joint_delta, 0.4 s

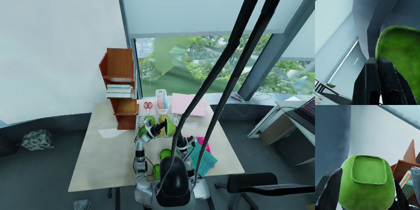R joints -23 0 5 -34 75 5 10, 277 -62 357, 51 26 82, 86 -10 -50, 69. L joints -57 14 11 11 -91 50 -31, 331 10 366, 15 -70 70, -81 32 50, 2. Camera -115 66 1021, 67 -3 -74, -6 -100 -1

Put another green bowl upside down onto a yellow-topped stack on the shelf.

R491515513496532506498501 L488477499506502478502498
